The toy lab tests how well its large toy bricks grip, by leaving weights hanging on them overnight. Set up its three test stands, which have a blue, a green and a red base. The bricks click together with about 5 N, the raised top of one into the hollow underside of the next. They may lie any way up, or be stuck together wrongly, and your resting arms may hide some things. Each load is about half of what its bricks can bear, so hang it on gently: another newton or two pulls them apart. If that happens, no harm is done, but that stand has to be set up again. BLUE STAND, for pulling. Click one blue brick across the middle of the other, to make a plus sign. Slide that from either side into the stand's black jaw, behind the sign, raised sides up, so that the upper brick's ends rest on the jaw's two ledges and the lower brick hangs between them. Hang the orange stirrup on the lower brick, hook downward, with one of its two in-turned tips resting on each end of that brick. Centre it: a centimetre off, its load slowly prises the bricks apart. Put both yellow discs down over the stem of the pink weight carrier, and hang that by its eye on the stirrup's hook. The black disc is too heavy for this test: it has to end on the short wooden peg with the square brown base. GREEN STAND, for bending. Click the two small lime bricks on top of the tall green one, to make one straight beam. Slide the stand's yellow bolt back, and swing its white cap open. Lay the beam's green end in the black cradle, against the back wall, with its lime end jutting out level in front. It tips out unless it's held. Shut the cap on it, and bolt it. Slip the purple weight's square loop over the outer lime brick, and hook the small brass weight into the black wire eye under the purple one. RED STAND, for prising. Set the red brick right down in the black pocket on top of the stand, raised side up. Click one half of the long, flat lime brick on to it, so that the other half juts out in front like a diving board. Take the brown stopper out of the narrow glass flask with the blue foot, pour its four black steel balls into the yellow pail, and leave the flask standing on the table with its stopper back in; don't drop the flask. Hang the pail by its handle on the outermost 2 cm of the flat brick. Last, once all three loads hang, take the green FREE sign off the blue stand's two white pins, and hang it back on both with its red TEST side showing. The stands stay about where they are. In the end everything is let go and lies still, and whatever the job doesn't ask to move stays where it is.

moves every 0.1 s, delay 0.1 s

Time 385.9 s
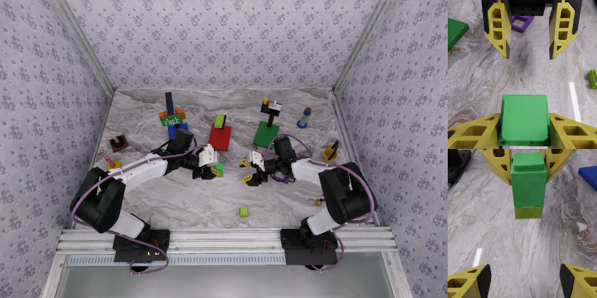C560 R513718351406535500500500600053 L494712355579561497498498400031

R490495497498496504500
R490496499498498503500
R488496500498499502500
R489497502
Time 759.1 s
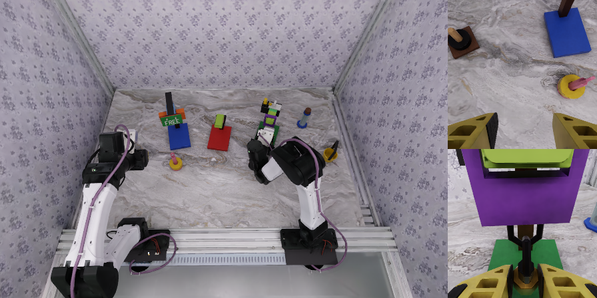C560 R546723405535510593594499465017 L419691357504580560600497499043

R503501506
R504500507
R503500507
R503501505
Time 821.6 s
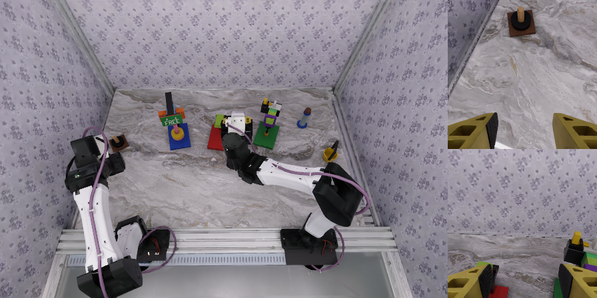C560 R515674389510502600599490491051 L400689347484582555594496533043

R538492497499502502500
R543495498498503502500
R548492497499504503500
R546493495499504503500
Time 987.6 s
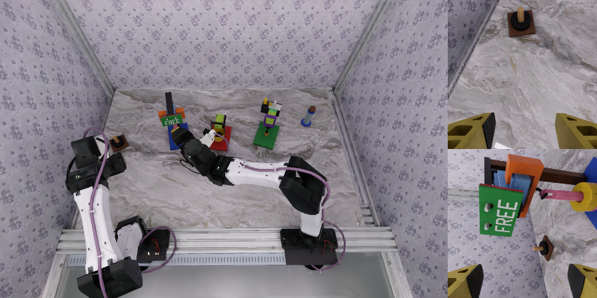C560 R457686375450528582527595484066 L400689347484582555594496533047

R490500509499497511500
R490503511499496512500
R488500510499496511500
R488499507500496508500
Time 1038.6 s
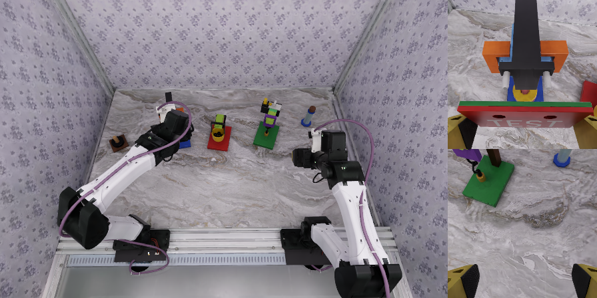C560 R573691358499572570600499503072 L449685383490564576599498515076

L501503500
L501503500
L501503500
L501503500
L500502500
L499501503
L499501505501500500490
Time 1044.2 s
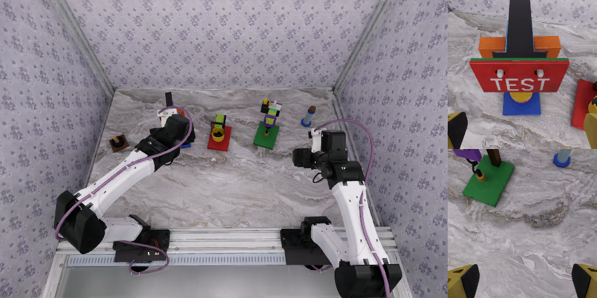C560 R573691358499572570600499503072 L450686380492562578599496513092

L471506470492501503500
L465508466490503503500
L462511463488504503500
L474510469489505503500
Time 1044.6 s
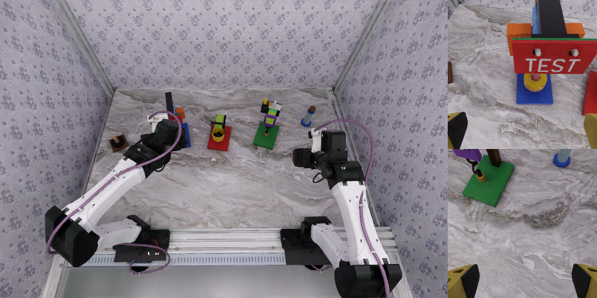C560 R573691358499572570600499503072 L441685372491566575599497515092

L477512469488506503500
L478516467487507503500
L472518463486507502500
L474517463487508502500
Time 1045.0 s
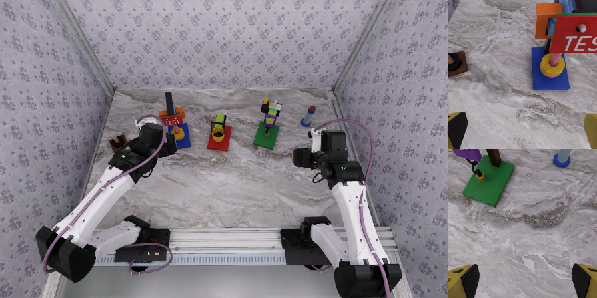C560 R573691358499572570600499503072 L434687367492571570599498513092

L481515469488509501500
L486515475489510500500
L488513480491510499500
L490511483492510499500
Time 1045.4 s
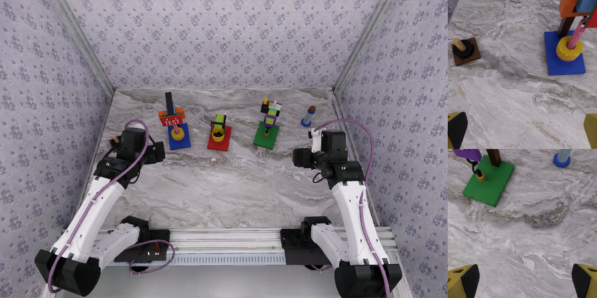C560 R573691358499572570600499503072 L424689360494576565599499510092

L496509485494510499500
L499508488495509499500
L499507489496509498500
L497507489496508498500
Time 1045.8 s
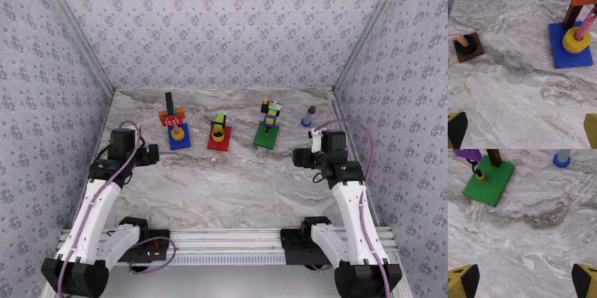C560 R573691358499572570600499503072 L421690359497578562600499506092

L497507489497508498500
L499506489497508498500
L501505489497507498500
L503504490498507498500
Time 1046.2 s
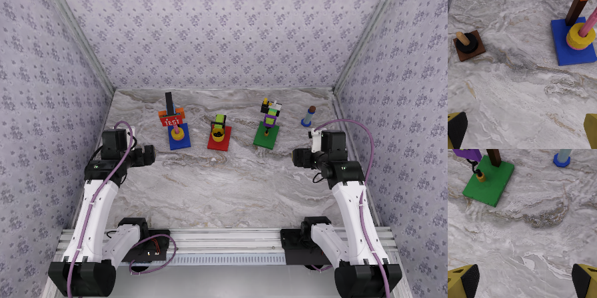C560 R573691358499572570600499503072 L418690359499579561600498504092

L505504490498506499500
L506504491498505499500
L506504491498504499500
L505504491498503499500
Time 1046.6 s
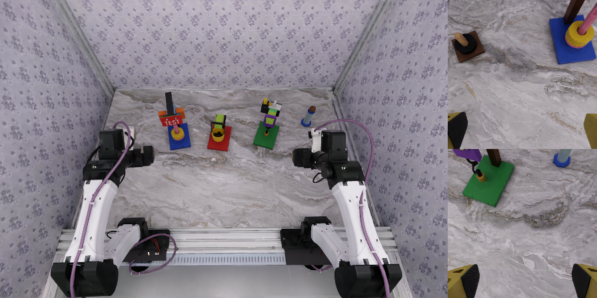C560 R573691358499572570600499503072 L418691359501579561600498502092

L505504490498503498500
L505504491498503498500
L505504491498503499500
L505503491498503499500
L505503490498503499500
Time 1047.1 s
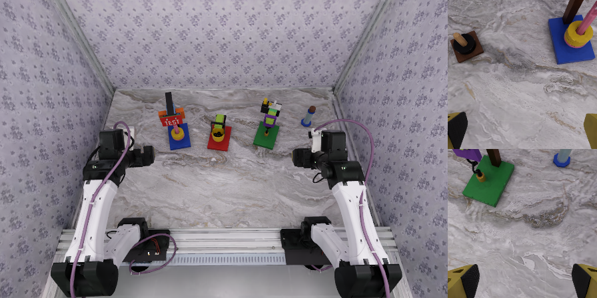C560 R573691358499572570600499503072 L418691359501579561600498501092

L505503491498503499500
L504504491498503499500
L504503491498503499500
L505503491498503499500
L505503491498503499500
L504503491498503499500
L504503491498503499500
L505503491498503499500
L505503491498502499500
L504503491498502498500
L504503491498502499500
L504503491498502499500
L504503491498502499500
L504503491498502498500
L504503491498502498500
L505503491498502499500
L504503491498502499500
L504503491498502499500
L504503491
L504503491498502499500
L504503491498502499500
L504503491498502499500
L504503491498502499500
L504503491498502499500
L504503491498502499500
L504503491498502499500
L504503491498502499500
L504503492
L504503494
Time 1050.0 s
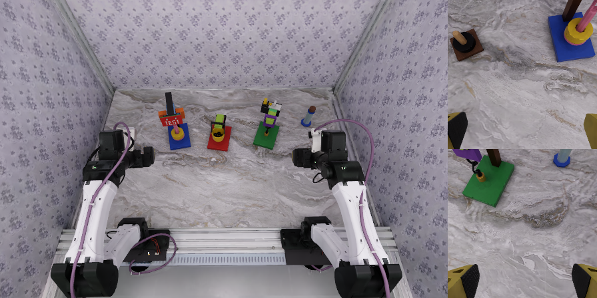C560 R573691358499572570600499503072 L418691358502580560600498501092

L503503496
L502503498
L502502498
L502502499
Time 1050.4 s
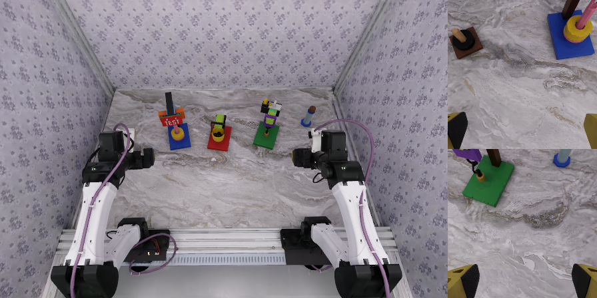C560 R573691358499572570600499503072 L418691357502580560600497501092

L502502499
L502502499
L502501499
L502501499
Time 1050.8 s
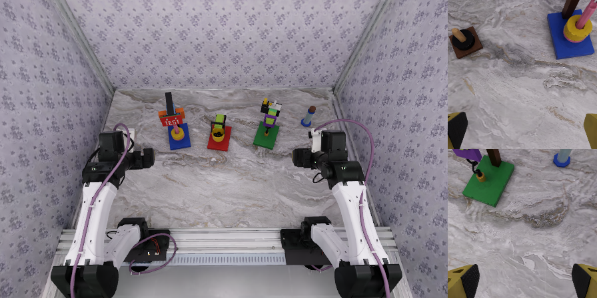C560 R573691358499572570600499503072 L418691357502580560600497501092

L502501499
L501501499
hold
hold
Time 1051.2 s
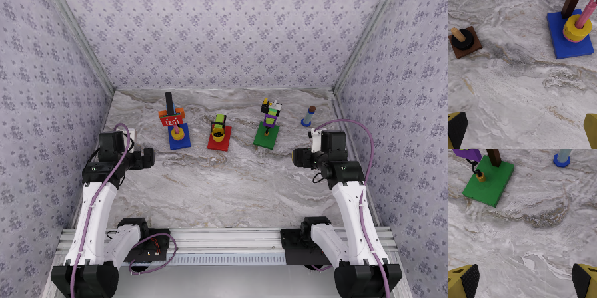C560 R573691358499572570600499503072 L418691357502580560600497500092

L501501499
L501501499
hold
hold
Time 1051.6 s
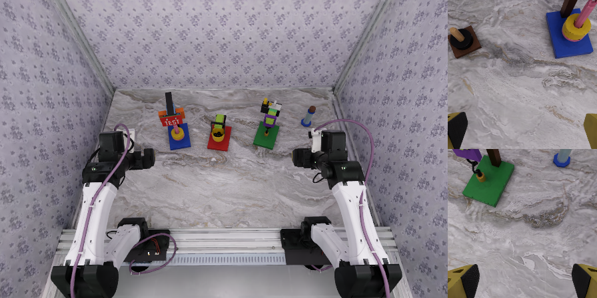C560 R573691358499572570600499503072 L419691357503580560600497500092

done
